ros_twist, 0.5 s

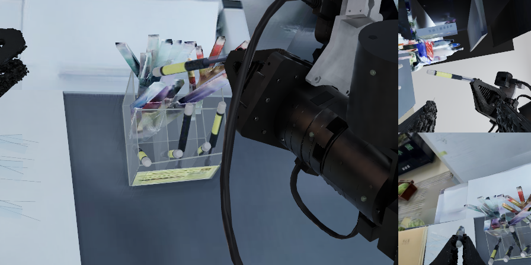R 291 -192 304, 83 29 -47, 4 -88 -48, 7. L 307 -2 279, 38 -92 8, -17 2 98, 50. Camera -8 -2 717, 47 -29 -83, -14 -96 26

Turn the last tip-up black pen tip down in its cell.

right_twist: {linear: {x: -0.012, y: 0.052, z: -0.013}, angular: {x: 0.70, y: -0.23, z: -0.08}}
right_gripper: {position: 0.000}
left_twist: {linear: {x: 0.000, y: 0.000, z: 0.000}, angular: {x: 0.00, y: 0.00, z: 0.00}}
left_gripper: {position: 0.051}
